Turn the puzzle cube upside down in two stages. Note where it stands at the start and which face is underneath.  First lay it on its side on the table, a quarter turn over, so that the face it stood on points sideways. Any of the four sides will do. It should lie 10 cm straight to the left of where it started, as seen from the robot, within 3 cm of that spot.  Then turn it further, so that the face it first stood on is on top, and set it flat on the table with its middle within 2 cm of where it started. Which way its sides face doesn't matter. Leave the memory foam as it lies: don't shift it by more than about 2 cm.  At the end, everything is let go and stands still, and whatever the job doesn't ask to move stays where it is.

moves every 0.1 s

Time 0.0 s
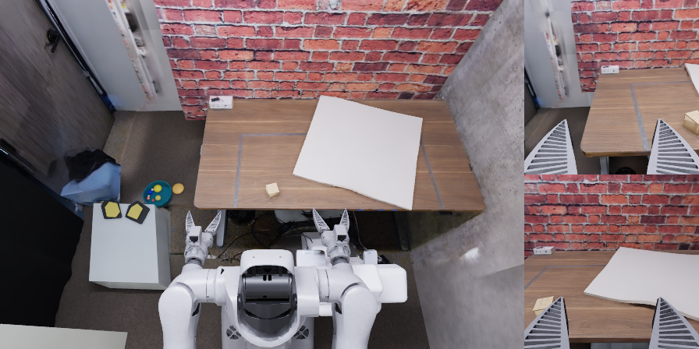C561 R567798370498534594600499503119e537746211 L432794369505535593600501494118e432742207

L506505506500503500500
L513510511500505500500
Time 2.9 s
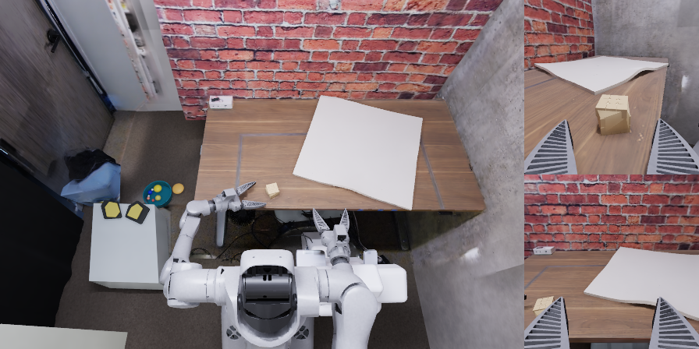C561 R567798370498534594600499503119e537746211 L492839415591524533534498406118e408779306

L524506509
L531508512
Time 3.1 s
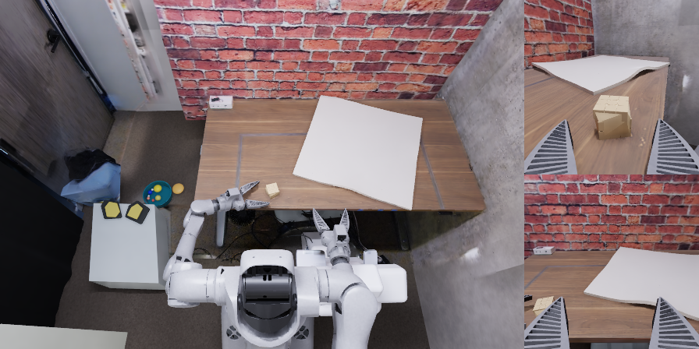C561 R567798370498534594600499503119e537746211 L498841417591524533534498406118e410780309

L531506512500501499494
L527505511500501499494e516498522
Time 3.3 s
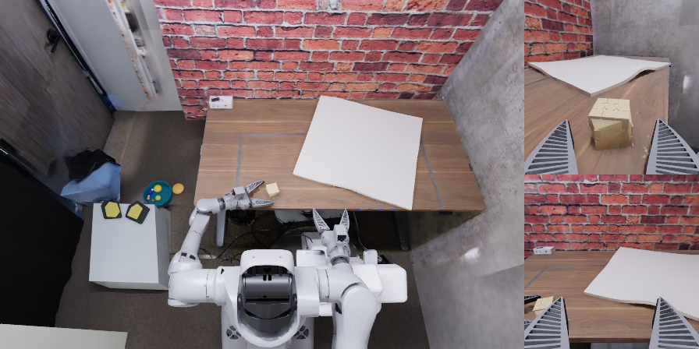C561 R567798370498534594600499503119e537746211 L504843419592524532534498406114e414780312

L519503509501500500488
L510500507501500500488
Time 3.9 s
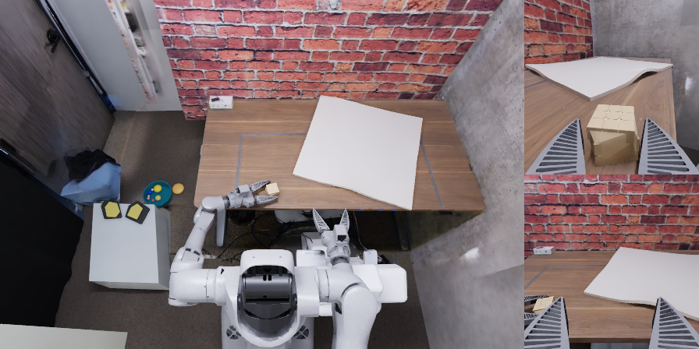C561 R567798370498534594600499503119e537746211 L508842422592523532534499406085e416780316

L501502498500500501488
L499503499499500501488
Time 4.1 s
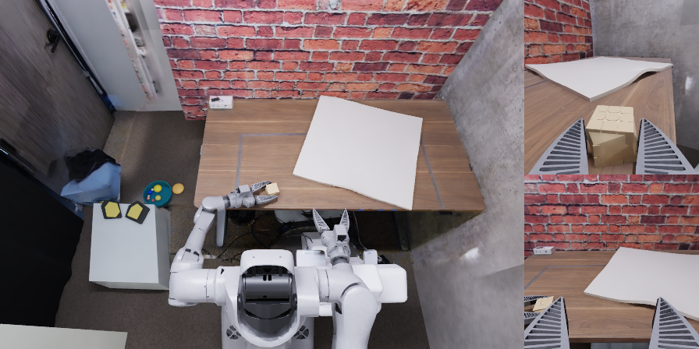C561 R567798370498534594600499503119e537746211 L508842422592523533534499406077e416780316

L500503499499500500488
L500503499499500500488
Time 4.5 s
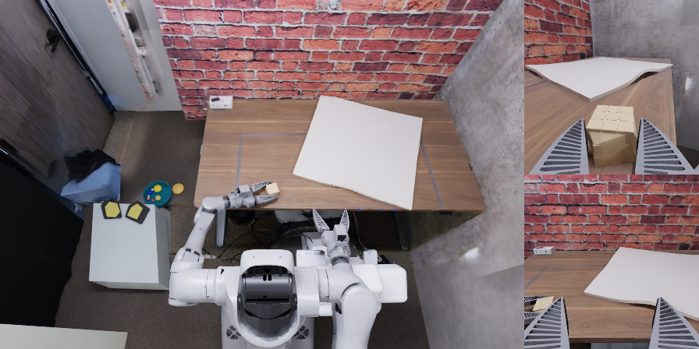C561 R567798370498534594600499503119e537746211 L508842422592523533534499406075e416780316

L499503499499500501494
L499503499499500501504
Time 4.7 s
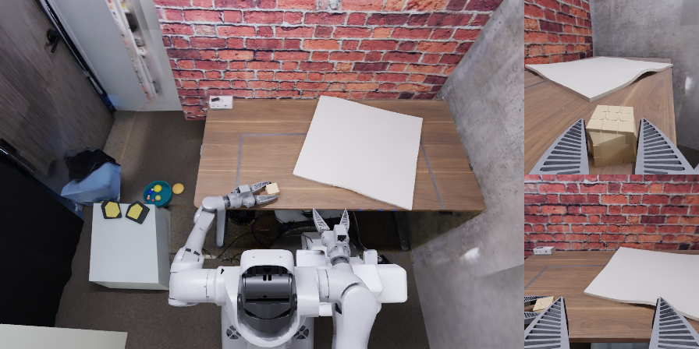C561 R567798370498534594600499503119e537746211 L508842422592523532534499406075e416780316

L500503499
L500503499
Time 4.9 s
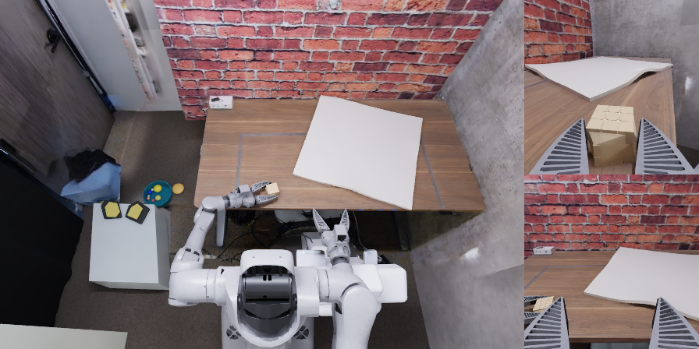C561 R567798370498534594600499503119e537746211 L508842422592523532534499406075e416780316

L499503499
L499498499499501503500
L499494499498501506500
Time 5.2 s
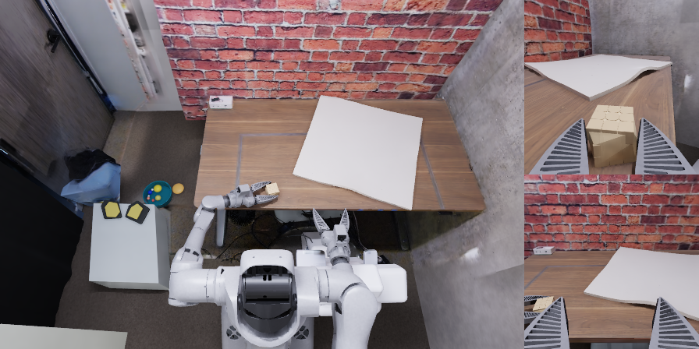C561 R567798370498534594600499503119e537746211 L508842422591526532533498406075e415779315

L496488499496501514500
L494485498494502520500
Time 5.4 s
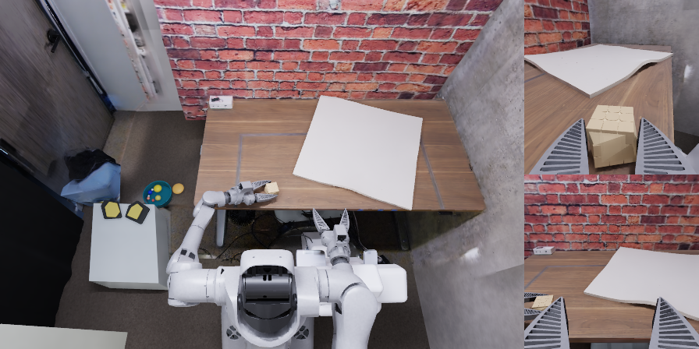C561 R567798370498534594600499503119e537746211 L507840421588538529532499405075e411778313

L491484498494503522500
L488484500494503523500
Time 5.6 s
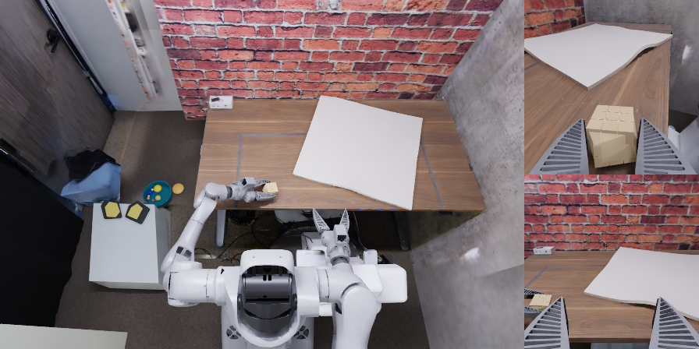C561 R567798370498534594600499503119e537746211 L506838420581553525530499405075e408775315

L485483503495502523500
L484483505495502523500
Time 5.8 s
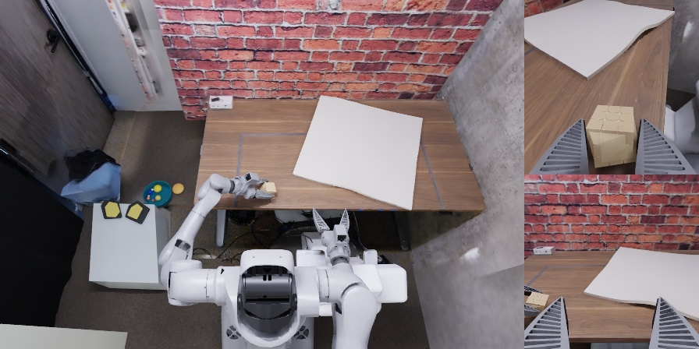C561 R567798370498534594600499503119e537746211 L503837420571568520528499404075e407771322

L482485505495502523500
L481484508496502523500
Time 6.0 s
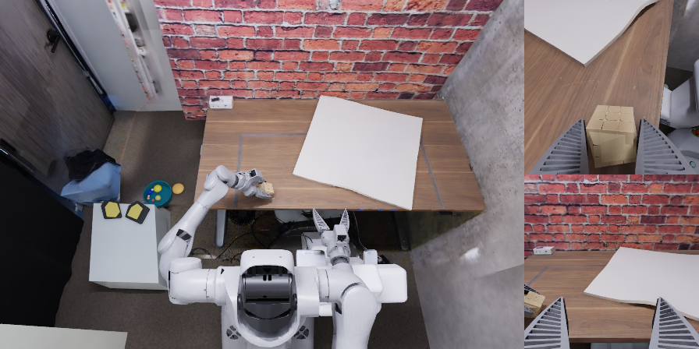C561 R567798370498534594600499503119e537746211 L500836419558580515526499404075e408764331

L481487509496502523500
L481487510496502523500e517444553
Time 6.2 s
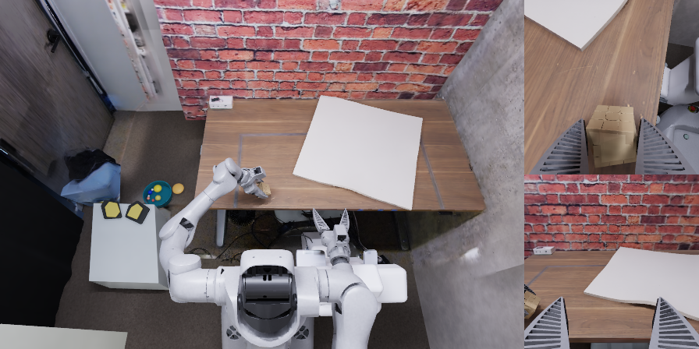C561 R567798370498534594600499503119e537746211 L496837418544589509524498403075e411755341

L481489511496502522500e524441551
L478488516497501522500
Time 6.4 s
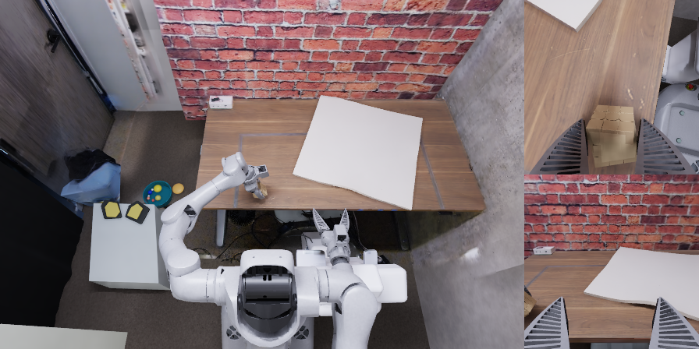C561 R567798370498534594600499503119e537746211 L491837418528596504522498403075e417745351

L485492512496501522500
L489496510496502522500
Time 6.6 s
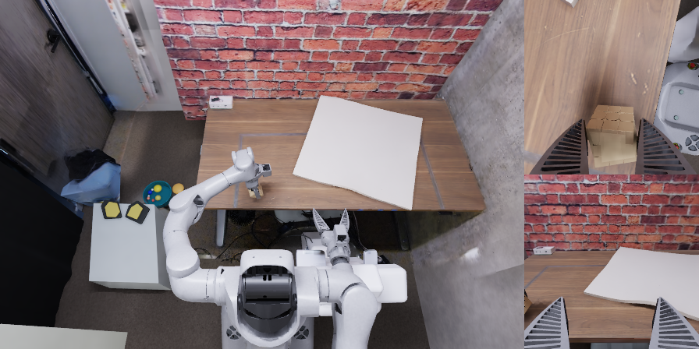C561 R567798370498534594600499503119e537746211 L487838419511599500521497402075e428736357

L493499509496503522500e574456522
L496503507495503522500e591461510
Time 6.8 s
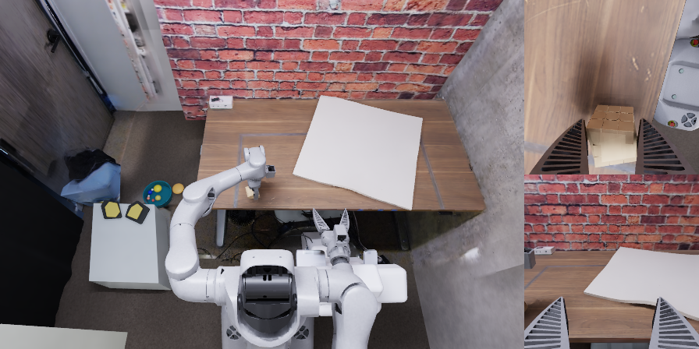C561 R567798370498534594600499503119e537746211 L483841419494600494521496402075e443729361

L502501511498503518500
L507505507498503513500
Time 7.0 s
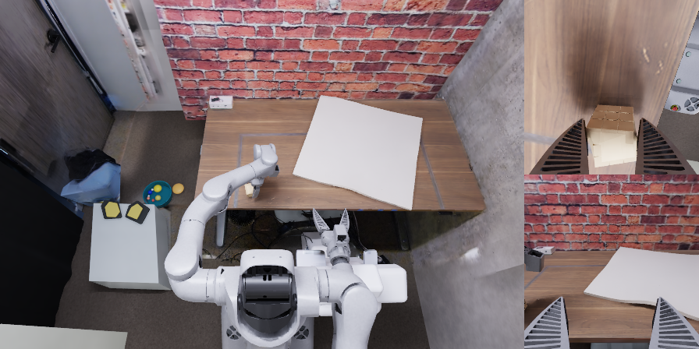C561 R567798370498534594600499503119e537746211 L482842421482598493520497402075e460725360

L509507500498502506500
L510504499e535500486
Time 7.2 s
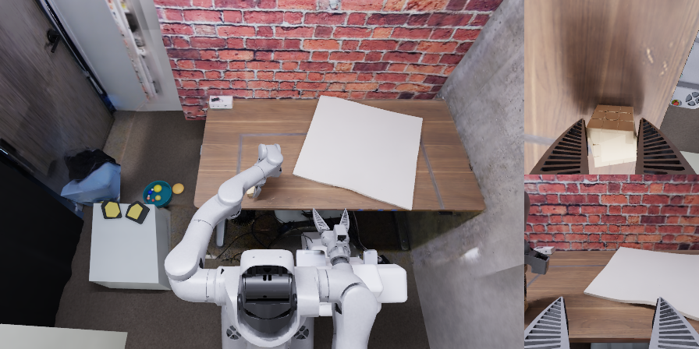C561 R567798370498534594600499503119e537746211 L483844421478597492520496402075e471725356

L507504496
L504499501
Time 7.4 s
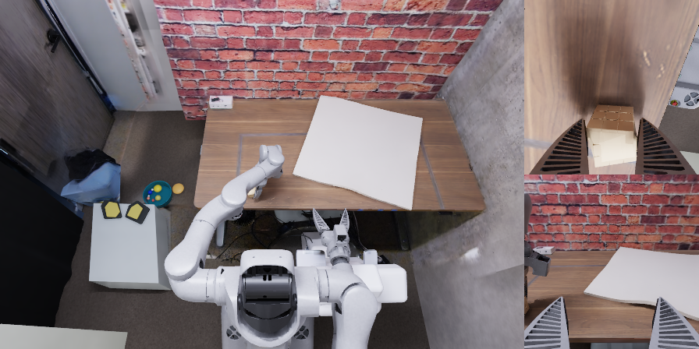C561 R567798370498534594600499503119e537746211 L484844421478597492520496402075e473725355

L503500500
L503501499
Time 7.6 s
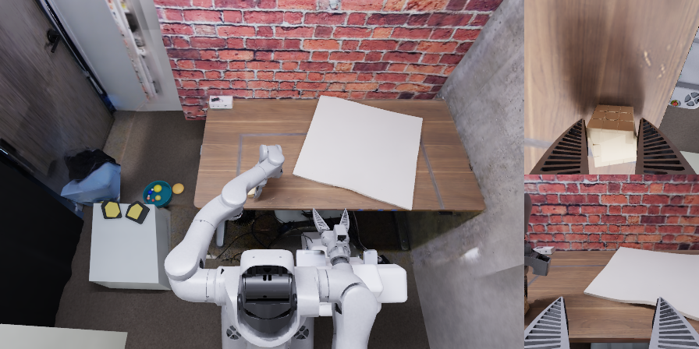C561 R567798370498534594600499503119e537746211 L484844421478597492519496402075e473725355

L503501499
L502500499
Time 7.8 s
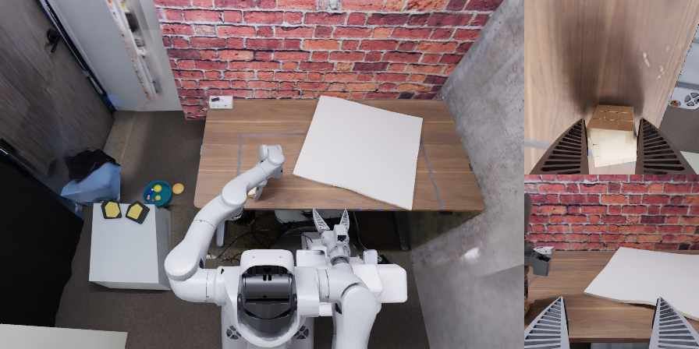C561 R567798370498534594600499503119e537746211 L484844421478597492519496402075e473725355

hold
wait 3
L500501500500500500540
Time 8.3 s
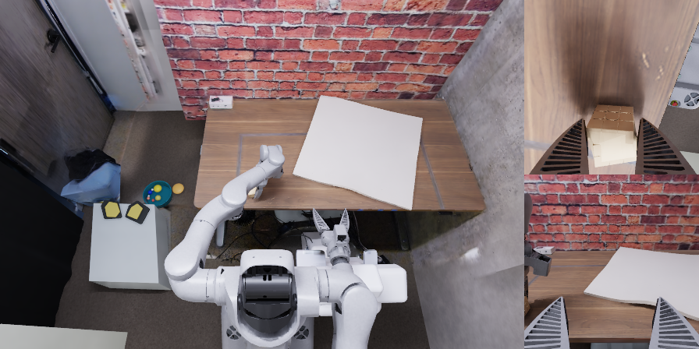C561 R567798370498534594600499503119e537746211 L484844421478597492519496402082e473725355

L500501500500500500540
L500500500500500497530
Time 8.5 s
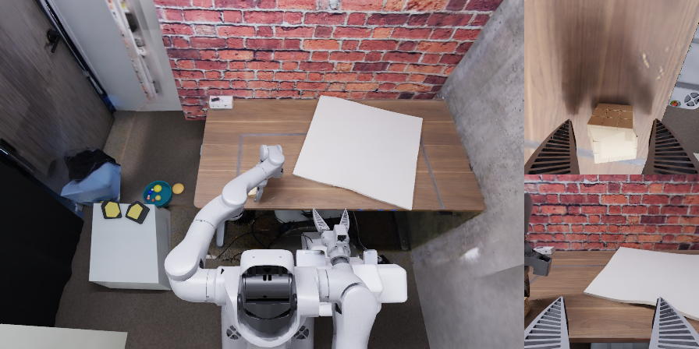C561 R567798370498534594600499503119e537746211 L485844421479598492518496402112e471725356

L501498499501500495510
L496492502503499488505
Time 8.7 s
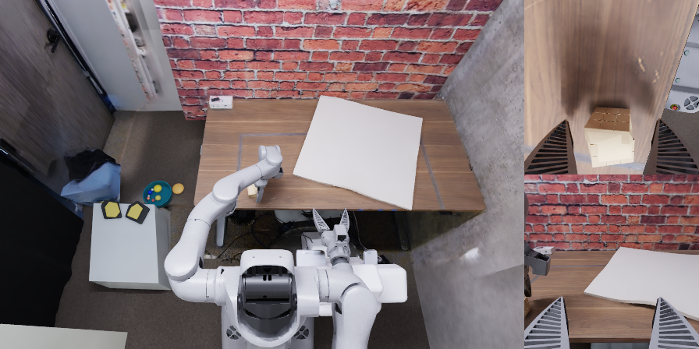C561 R567798370498534594600499503119e537746211 L487844420485599493517496402118e461724360

L496489502503499482500e413484517
L489487503504498478500e398490505
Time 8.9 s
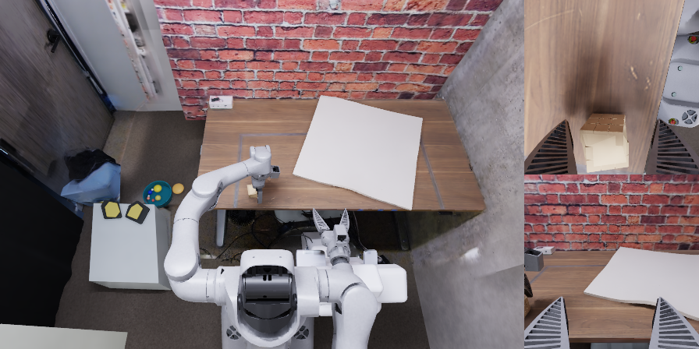C561 R567798370498534594600499503119e537746211 L488841420500600495516495401118e443722362

L484484507505498476500
L481492500504499475500
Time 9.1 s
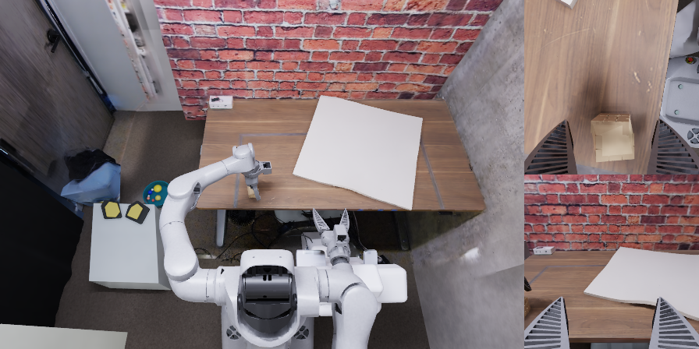C561 R567798370498534594600499503119e537746211 L487837421519598499516496401118e423723359

L479497496504499475500
L477499495503499475500
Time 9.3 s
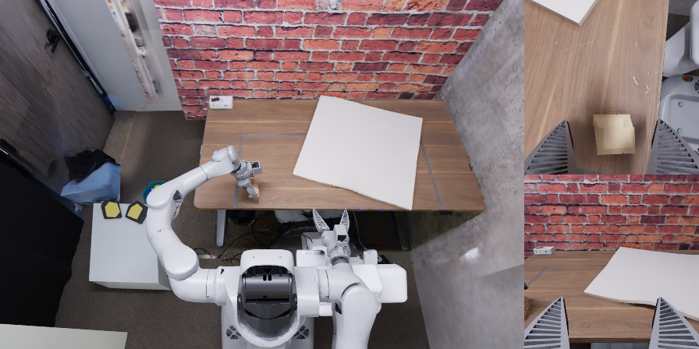C561 R567798370498534594600499503119e537746211 L485835421537593502515496401118e407726352

L475501494503499475500
L474502494503499476500
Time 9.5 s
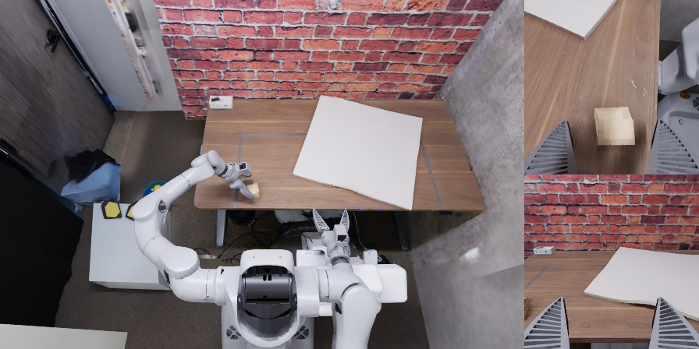C561 R567798370498534594600499503119e537746211 L481834421554584504514496401118e396730343

L473504493503499477500
L477505495502499484500
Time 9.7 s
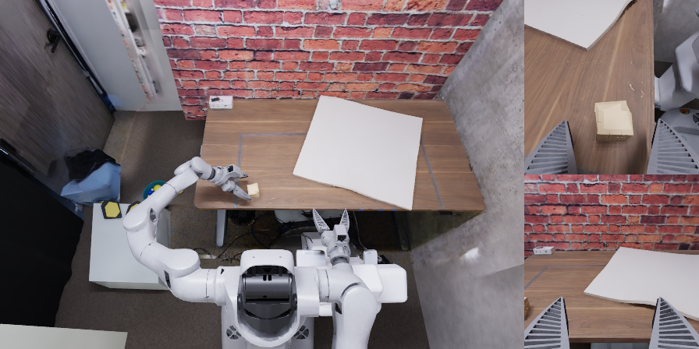C561 R567798370498534594600499503119e537746211 L477834420566574506514496401118e391732337

L482506496501499491500
L492502499501500496500
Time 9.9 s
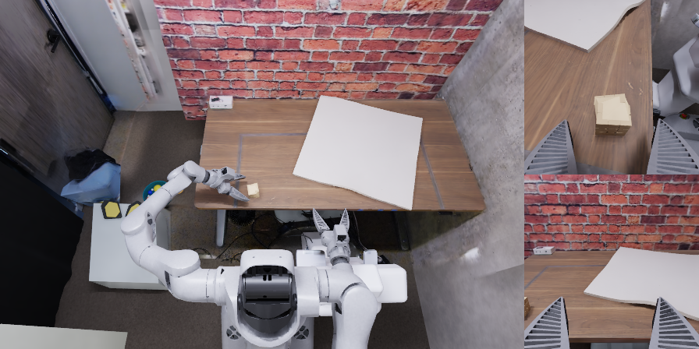C561 R567798370498534594600499503119e537746211 L475834419570571507514496401118e389734335

L495502500
L498500501
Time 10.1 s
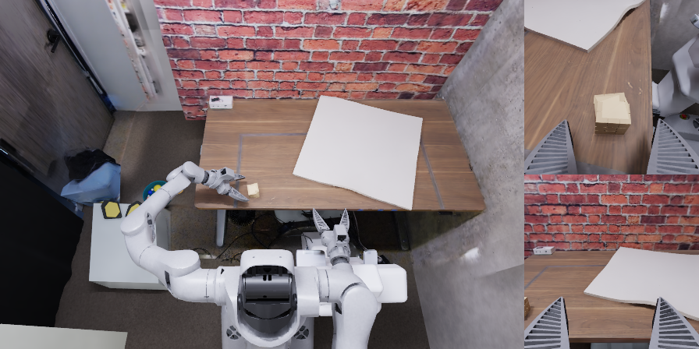C561 R567798370498534594600499503119e537746211 L474834419571570507513496401118e389734334

L498500501
L498500501
L498500501
L498501501
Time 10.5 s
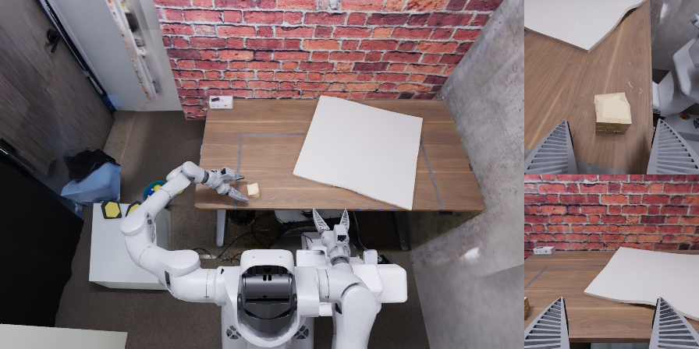C561 R567798370498534594600499503119e537746211 L474834419571570507513496401118e389734334

hold
hold
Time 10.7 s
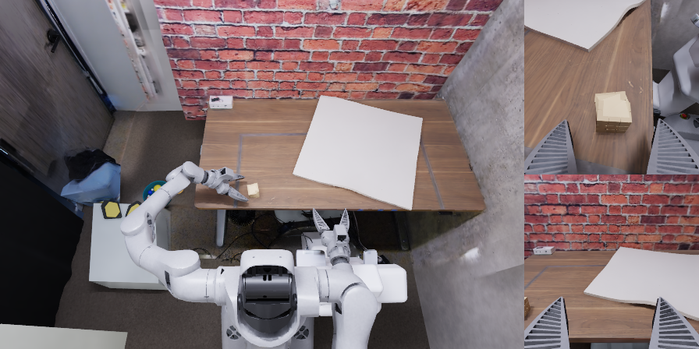C561 R567798370498534594600499503119e537746211 L474835419571571507514496401118e389734334

hold
hold
L507505501
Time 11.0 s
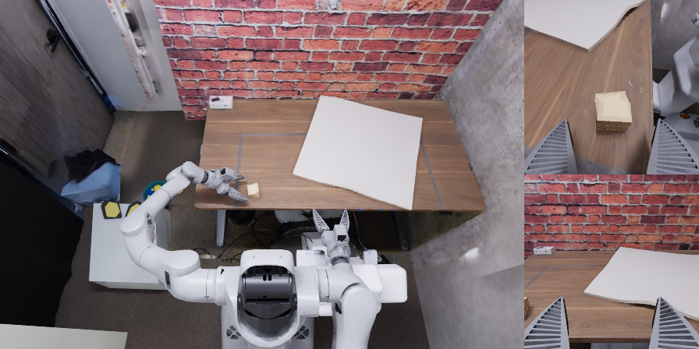C561 R567798370498534594600499503119e537746211 L474835419571571507514496401118e389734335

L514511502
L520518502499500500494
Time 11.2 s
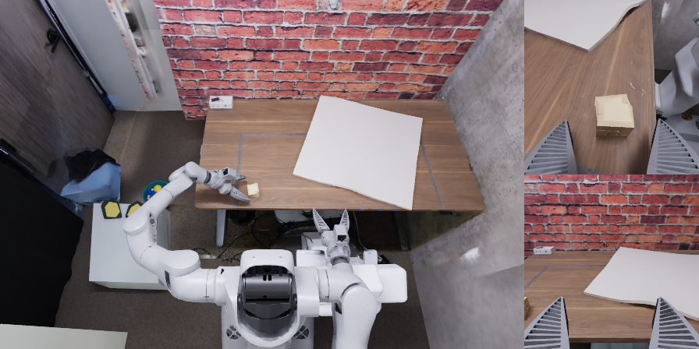C561 R567798370498534594600499503119e537746211 L477837420571570507514497401117e391736336

L523523502499500500494
L518518501500500500488
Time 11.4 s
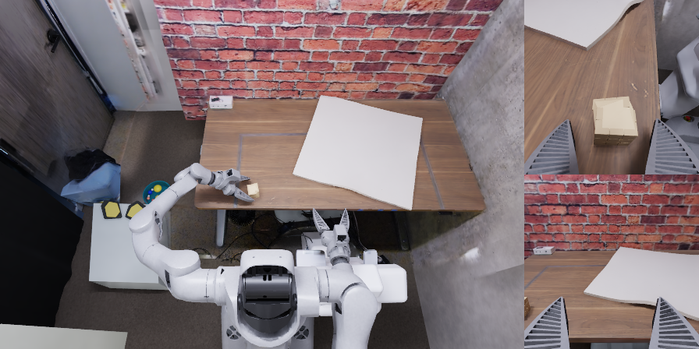C561 R567798370498534594600499503119e537746211 L481841420571571507514496401110e394738338

L513512500500500499488
L506507500500500500488
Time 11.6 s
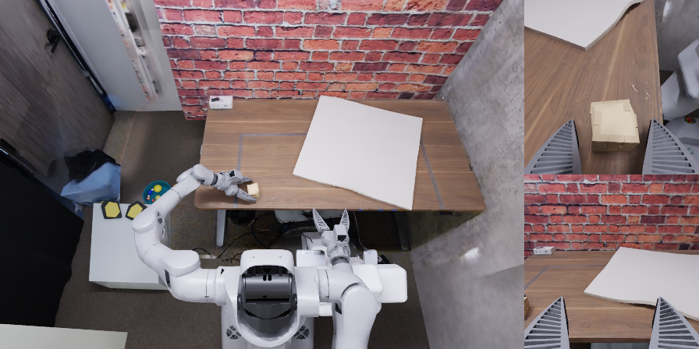C561 R567798370498534594600499503119e537746211 L483843421571570507514496401100e395740339

L503504499499500500488
L501502499499500500488
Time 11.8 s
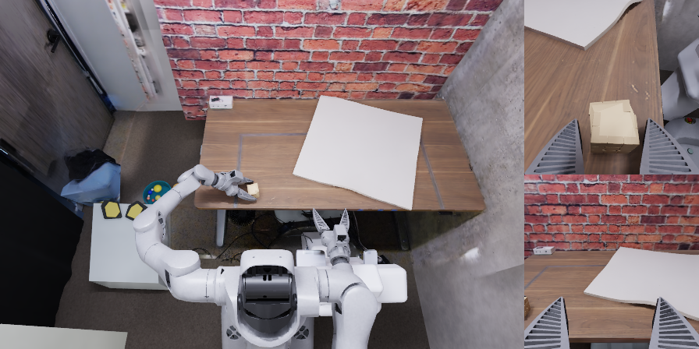C561 R567798370498534594600499503119e537746211 L483843421571570507514496401090e396740339

L500501499500500500488
L500500499500500500488
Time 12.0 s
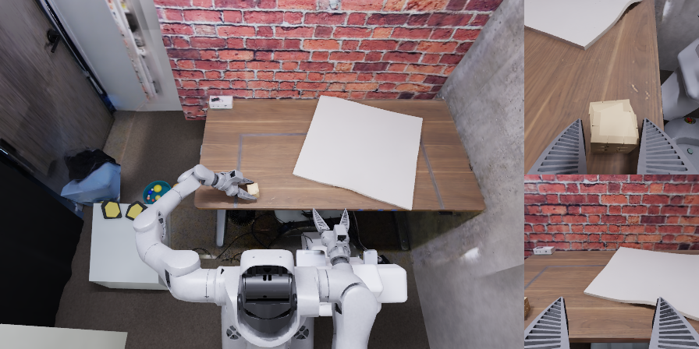C561 R567798370498534594600499503119e537746211 L483844421571570507514496401080e396740339

L500501499500500500488
L500501500500500500488
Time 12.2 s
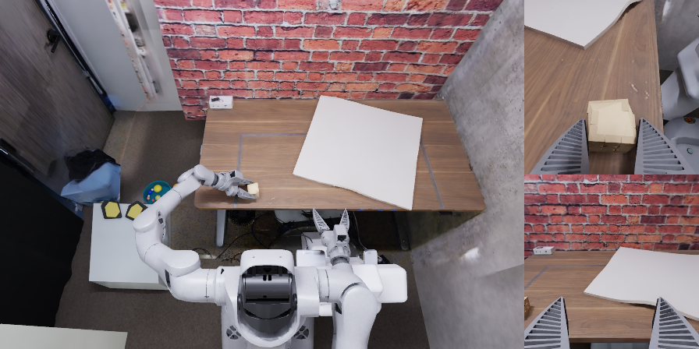C561 R567798370498534594600499503119e537746211 L483844420571570507514496401073e396740339

L500500500500500500488
L500500500500500500494
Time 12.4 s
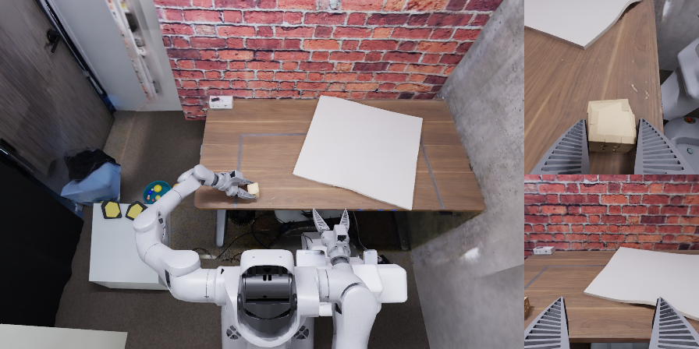C561 R567798370498534594600499503119e537746211 L483844420571570507514496401072e396740339

L501496500503502501494
L501492500507504501494
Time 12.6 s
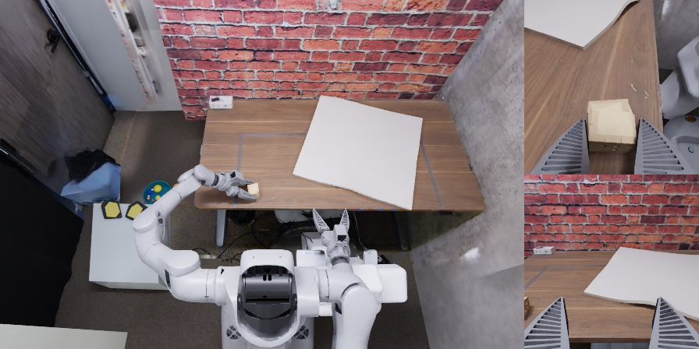C561 R567798370498534594600499503119e537746211 L484843420571571508512499401072e395740338

L502487501516509503504
L503486501522513505500
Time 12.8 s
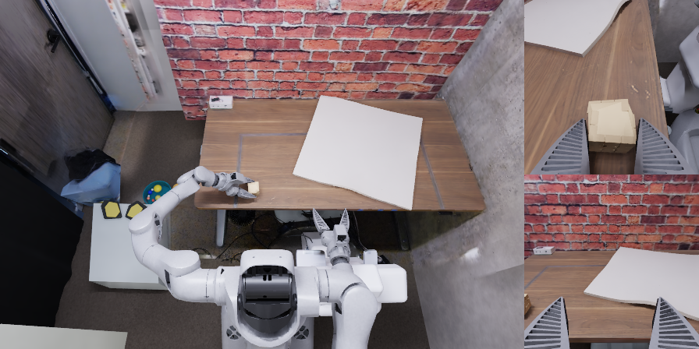C561 R567798370498534594600499503119e537746211 L484840421569571512504513401072e392738336

L506486499524515506500
L507486499525515508500
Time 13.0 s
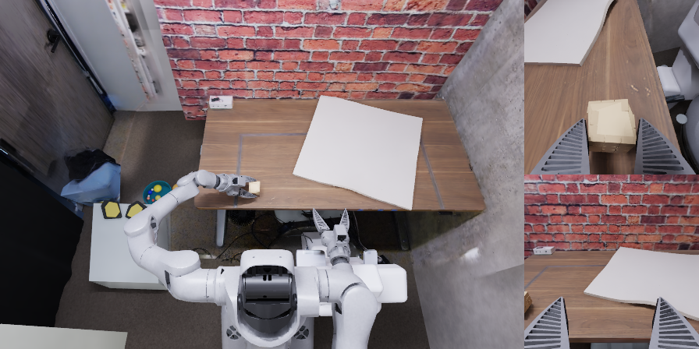C561 R567798370498534594600499503119e537746211 L486837421567572518492531405072e390737334

L510488498525515509500
L512488498525515510500
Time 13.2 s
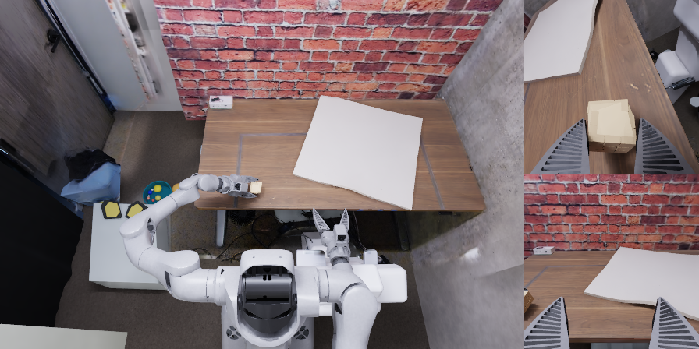C561 R567798370498534594600499503119e537746211 L488835421563573525479547414072e388736332

L514490498524515511500
L514491499523515512500e497504494
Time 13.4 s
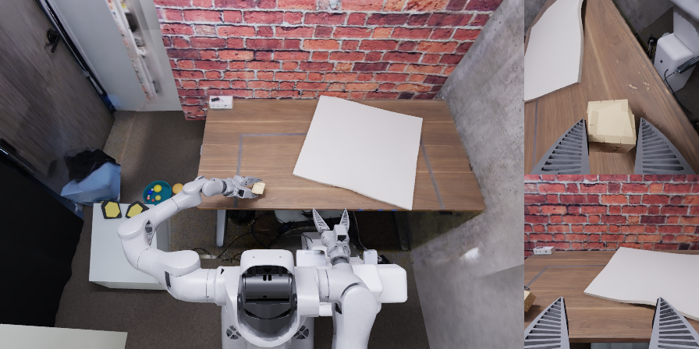C561 R567798370498534594600499503119e537746211 L491832420560574531465559427072e387736331

L514493501523515514500e500506496
L515499498521514514500
